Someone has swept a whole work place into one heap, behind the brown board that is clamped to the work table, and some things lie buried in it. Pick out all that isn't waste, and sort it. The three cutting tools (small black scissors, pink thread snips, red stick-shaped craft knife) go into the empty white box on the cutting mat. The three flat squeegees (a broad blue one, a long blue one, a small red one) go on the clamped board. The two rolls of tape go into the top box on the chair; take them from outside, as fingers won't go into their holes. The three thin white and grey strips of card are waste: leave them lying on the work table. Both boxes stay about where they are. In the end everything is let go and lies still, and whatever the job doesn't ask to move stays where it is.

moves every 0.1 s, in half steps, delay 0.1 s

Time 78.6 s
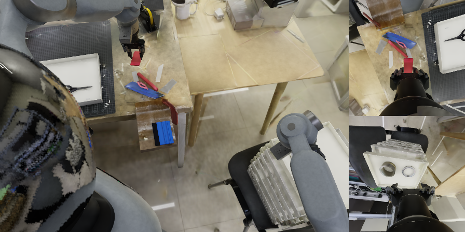C559 R614720343551582526457499590100e585660236 L456727451501599516400500505039e413600377

L529502431504496498490
L526504425503496501490
L525504423503496501490
L529502426504496500490
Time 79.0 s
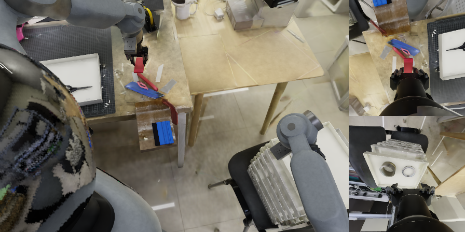C559 R614720343551582526457499590100e585660236 L461726438500598520400500500039e410594375

L530502423502494499490
L529502422502496499490
L533500426504496500490
L532500424504496500490
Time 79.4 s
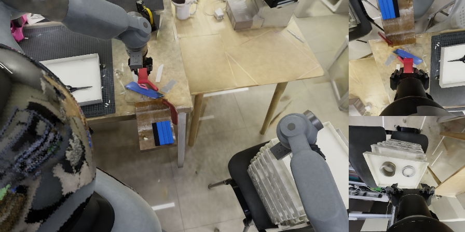C559 R614720343551582526457499590100e585660236 L465726426499597523400501495039e410590374

L532500424504496500490
L530500425504496500490
L532500424503496501490
L530500425503496501490
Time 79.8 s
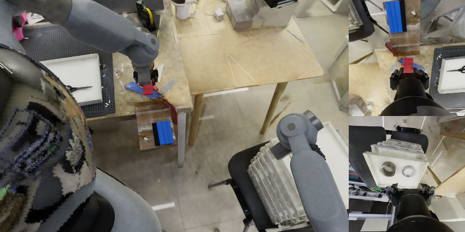C559 R614720343551582526457499590100e585660236 L471727412498596527401500490039e413587373

L531506427504496500490
L529514428504494500490
L522518436504496500490
L518530449
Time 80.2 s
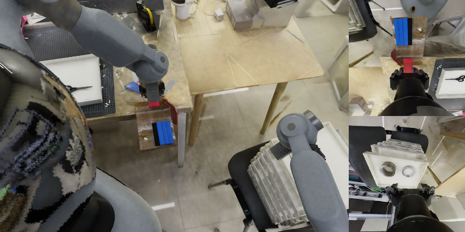C559 R614720343551582526457499590100e585660236 L477728398496595531401501484039e420588372

L517540458502498499490
L512536474
L508526489e522510500
L509512500499500498514e516502497
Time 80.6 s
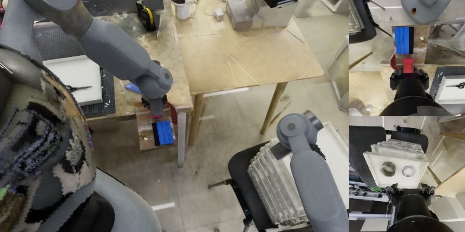C559 R614720343551582526457499590100e585660236 L478734392495595531401501483039e425591373

L505504502500502500510
L505502502502502499508
L504502500
L504502500
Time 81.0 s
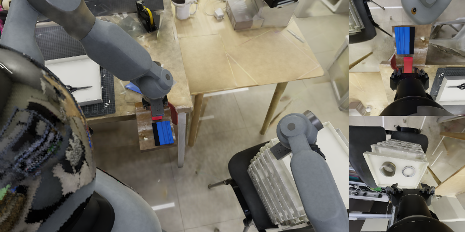C559 R614720343551582526457499590100e585660236 L478735392495595531401501483048e426591373

L504502500
hold
L498486510497496499500
L494468519495492498500
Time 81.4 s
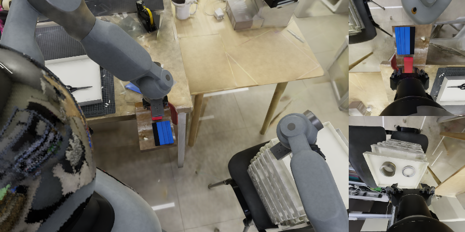C559 R614720343551582526457499590100e585660236 L479735392496595530401501483048e425591373

L486462549494482496500
L481470562490476494500
L483478557493478495500
L484484559493478495481
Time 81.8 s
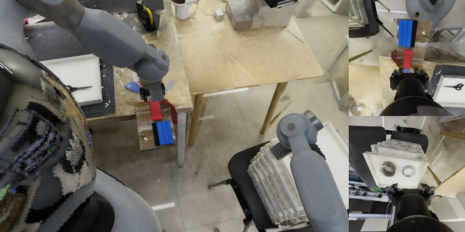C559 R614720343551582526457499590100e585660236 L476730400495597524404502472048e419589373

L480490563488476494481
L478492569491476495487
L480494568491476495500
L480494568488474494500
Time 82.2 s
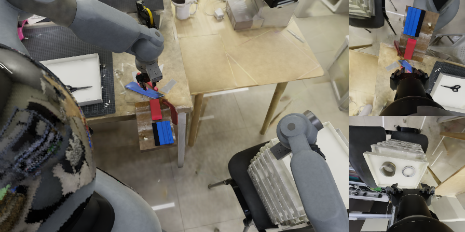C559 R614720343551582526457499590100e585660236 L472728413496599515410503456030e413592374

L478492569491474495500
L480492565493476495500
L482494555491480495500
L482496549494482496500
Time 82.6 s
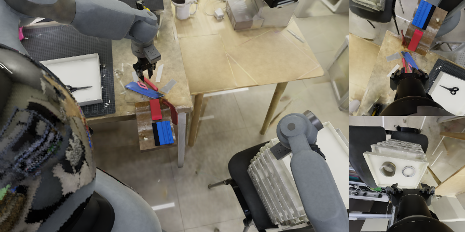C559 R614720343551582526457499590100e585660236 L467727425497600507419502442030e412597376

L487494542496484497500
L491496527495490498500
L493496521496492497500
L494498519497492499500
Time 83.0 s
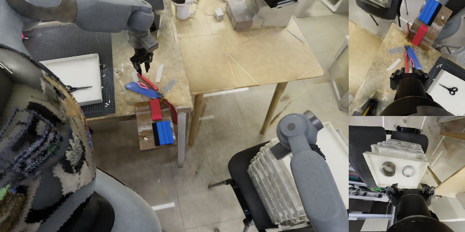C559 R614720343551582526457499590100e585660236 L466727432498600504424502436030e412601377

L494498516497492499500
L495498513497494499500
L497496512496496497500
L497498512497496499500
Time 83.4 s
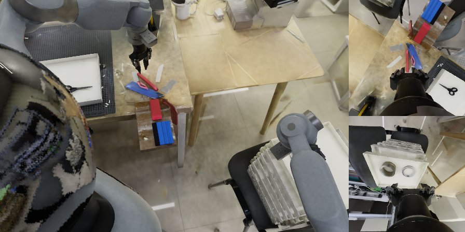C559 R614720343551582526457499590100e585660236 L465727435499600502426501433030e412602377

L495498513497494499500
L499498507
L499498503
hold
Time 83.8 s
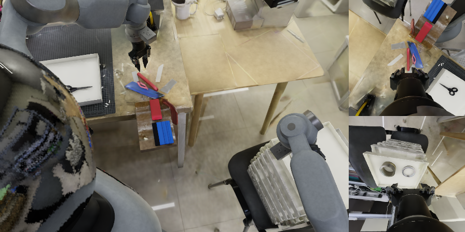C559 R614720343551582526457499590100e585660236 L464726437500600502428501431030e413604378

hold
hold
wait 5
L509514491
L516530483
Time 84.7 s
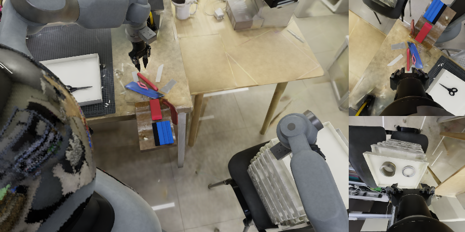C559 R614720343551582526457499590100e585660236 L464727436499600501428500430030e413605378

L521546479
L522552481
L514548489
L507542497
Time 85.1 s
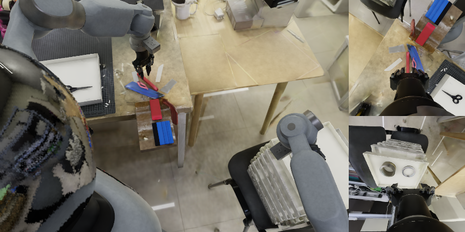C559 R614720343551582526457499590100e585660236 L467736432499600500428500431030e415608378

L503528505
L504518505
L505506506502500499471
L505502506502500499471
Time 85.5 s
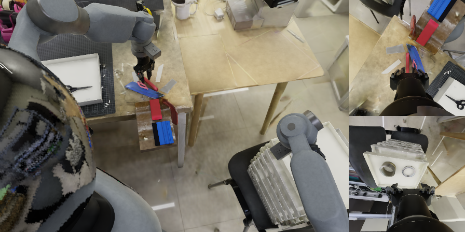C559 R614720343551582526457499590100e585660236 L467741431499600500428500431024e417612379

L504500505502500499482
L505500502502500499486
L505500502502500499486
L505500502501500497486
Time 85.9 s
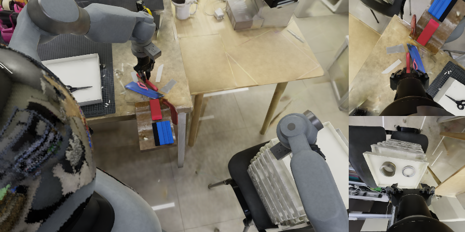C559 R614720343551582526457499590100e585660236 L467741432499600501428500430016e417612379

L504488503
L501476502
L501456502
L498446501
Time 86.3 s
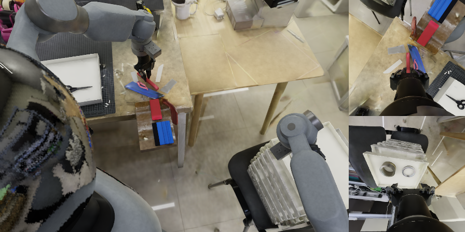C559 R614720343551582526457499590100e585660236 L468739432500600501428501431016e416610378

L498448501
L496456500
L496474500
L496490500e505490497
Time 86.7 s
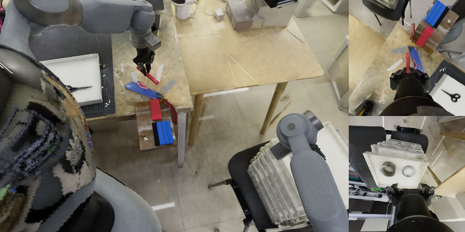C559 R614720343551582526457499590100e585660236 L468729432501600501428501431016e414604378

L495498498
L499498503
L502498504
L499498503
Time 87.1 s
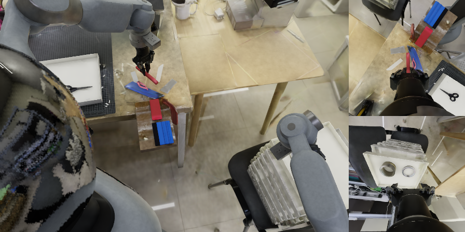C559 R614720343551582526457499590100e585660236 L468729432500600501428501430016e414603377

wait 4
L475498503
L450498507
L429500510499496503490
L427502506
L427500506498496501490
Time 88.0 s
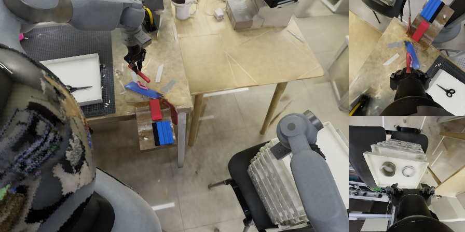C559 R614720343551582526457499590100e585660236 L456729434500600501429500430016e407602377

L455500504
L457500503
L443498506499500498490
L422500509500496500490
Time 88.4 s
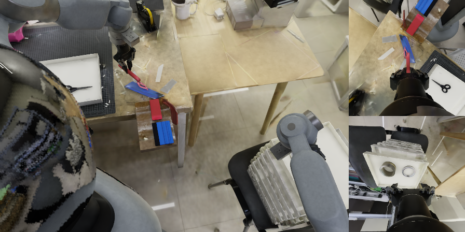C559 R614720343551582526457499590100e585660236 L447728435500600500430500429016e401601376

L453500505
L459500502498498501490
L443498506
L420500510498496501490
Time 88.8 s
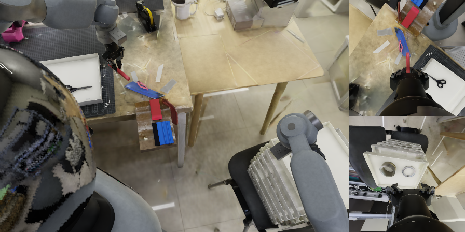C559 R614720343551582526457499590100e585660236 L434728436500600500431500427016e393601375

L451498504
L451498504
L438498506500498500490
L419500508498494501490
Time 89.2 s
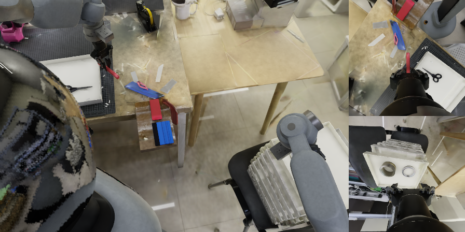C559 R614720343551582526457499590100e585660236 L422728438501600499432500426016e386601373

L452500506
L453498507
L438498506498498501490
L418500509
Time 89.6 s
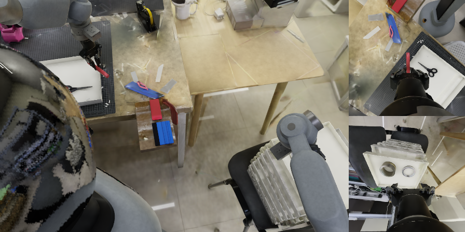C559 R614720343551582526457499590100e585660236 L411728439501600498434500425016e381602371

L449500505
L453510505500496500490
L444522505498496501490
L436528505
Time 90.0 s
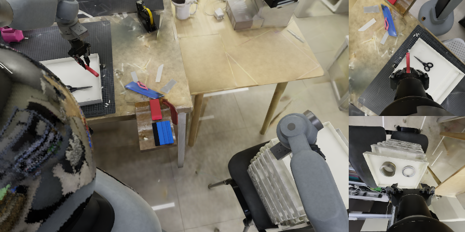C559 R614720343551582526457499590100e585660236 L402729440502600498435499424016e377603370

L453538505500496500490
L465550506
L475544499e516522510
L489528501
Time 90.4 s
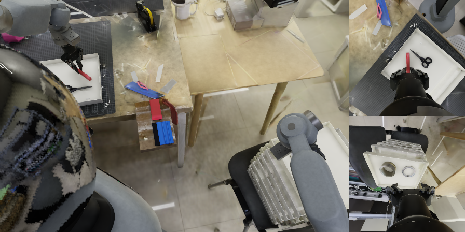C559 R614720343551582526457499590100e585660236 L393737441502600498437499423016e377608371

L499512503499500503514
L497506499499500503514
L497502499500500500512
L496502497
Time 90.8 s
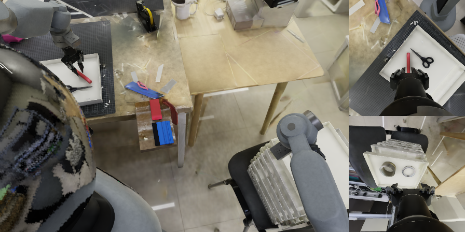C559 R614720343551582526457499590100e585660236 L393740441501600498437499423027e379609372

hold
hold
hold
L504480498
L510460497
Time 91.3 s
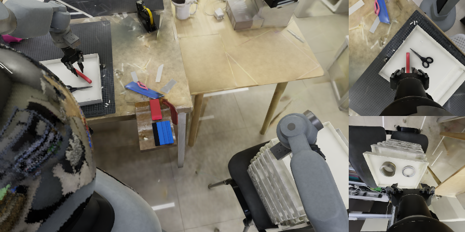C559 R614720343551582526457499590100e585660236 L393739441501600498437499423028e378608372

L534448492
L553448485
L569464482500500500509
L574482482500500500509
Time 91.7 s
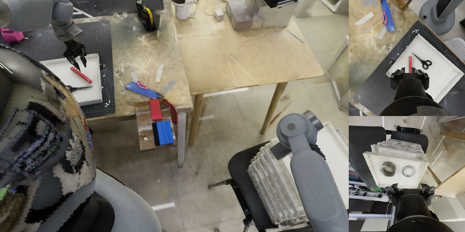C559 R614720343551582526457499590100e585660236 L400729440501600499437500422030e377603370

L569492478500502500507
L569492482
L574494482
L573496485
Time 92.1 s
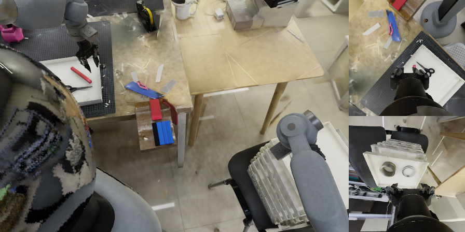C559 R614720343551582526457499590100e585660236 L416727437501600500437500422038e382599371

L570498484502502499500
L572500483
L573500480
L572498483502500499500
